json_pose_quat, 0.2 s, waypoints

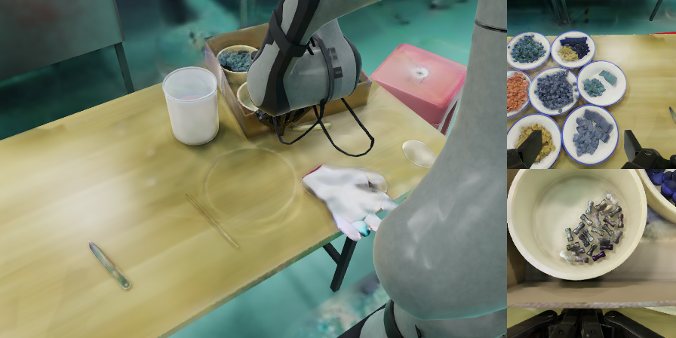R 506 -427 22, 18 -3 -98, -19 -98 0, 0. L 348 361 404, 48 -1 -87, -1 -100 1, 88. Camera -43 -1 702, 54 -35 -76, -54 -84 1
{"right": {"position": [0.506, -0.427, 0.022], "rotation": [0.008, 0.991, -0.094, 0.093], "gripper": 0.000}, "left": {"position": [0.348, 0.361, 0.404], "rotation": [0.006, 0.968, -0.005, 0.250], "gripper": 0.088}}

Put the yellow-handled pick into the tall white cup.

{"right": {"position": [0.508, -0.428, 0.016], "rotation": [0.005, 0.992, -0.093, 0.082]}}
